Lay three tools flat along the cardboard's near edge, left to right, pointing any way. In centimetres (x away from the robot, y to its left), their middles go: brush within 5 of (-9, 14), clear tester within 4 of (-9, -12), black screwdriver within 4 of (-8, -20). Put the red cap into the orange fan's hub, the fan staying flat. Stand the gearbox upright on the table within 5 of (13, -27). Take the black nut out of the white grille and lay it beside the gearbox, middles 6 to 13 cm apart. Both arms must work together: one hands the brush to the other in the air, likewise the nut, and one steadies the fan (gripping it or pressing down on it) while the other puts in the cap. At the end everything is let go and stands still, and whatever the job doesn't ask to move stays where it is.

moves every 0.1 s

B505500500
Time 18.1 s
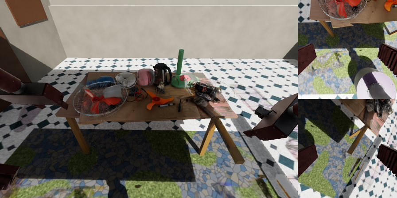C538 R599608343500587549577469556092e651612283 L400598362503587550600499495092e359611302 E500538

R497499500 B510500500
R497499500 B515500500
B518500500
B520500500
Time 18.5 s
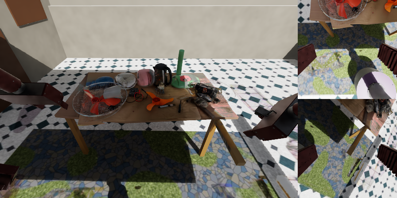C538 R598605343499587549576469557092e652609284 L399595359502587550600499497092e359608299 E500538

B520500500
B520500500
B520500500
B520500500
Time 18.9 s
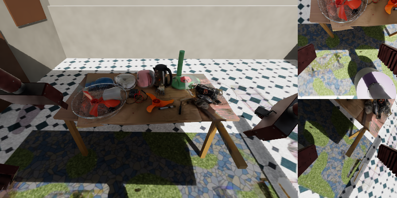C538 R603604345499587549576469557092e656608286 L403594362502587550600499496092e363607301 E500538

B520500500
B520500500
B520500500
B520500500
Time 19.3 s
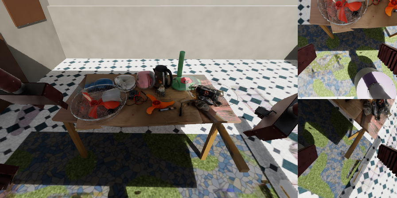C537 R607608348499587549576469557092e660612289 L407598364502587550600499497092e367611304 E500538

B520500500
B520500500
B520500500
B520500500
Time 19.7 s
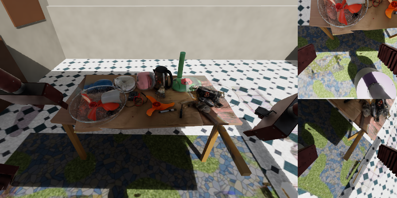C537 R601604347499587549576469557092e654608288 L401594363502587550600499497092e362607302 E500538

B520500500
B521500500
B521500500
B521500500
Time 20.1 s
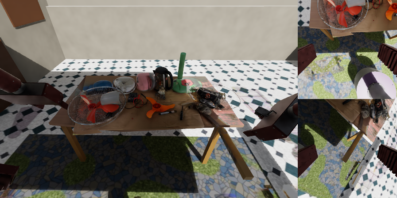C538 R601609342499587549577469556092e654613283 L401599359503587550600499496092e361612299 E500538

B520500500
B520500501
B520500500
B520500500
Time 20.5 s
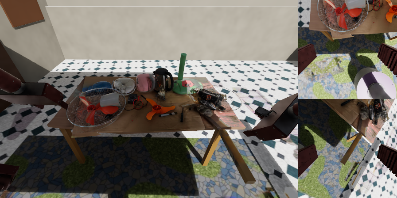C540 R601611341499587549576469557092e655615283 L402600357502587550600499497092e362613296 E500538

B520500500
B520500500
B520500500
B520500500
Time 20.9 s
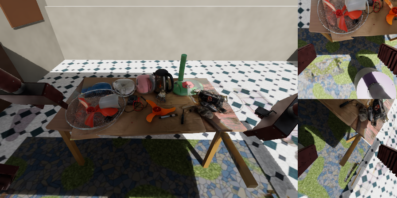C538 R602607343499587549576469556092e655611284 L402596360503587550600499496092e362609300 E500538

B520501500
B520501500
B520500500
B521500500
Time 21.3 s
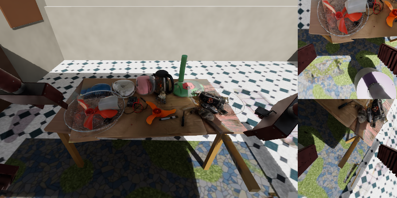C538 R601606343500587549577469556092e654610284 L402595361503587550600499496092e362608301 E500538

B521500500
B521500500
B520501500
B520501500
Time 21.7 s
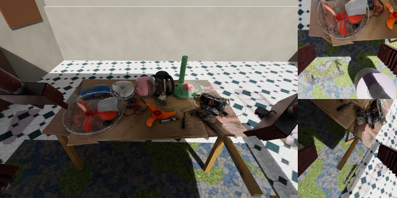C538 R604608343500587549577469556092e656612284 L404598362503587550600499495092e364611302 E500538

B520501500
B520501500
B520501500
B520501500
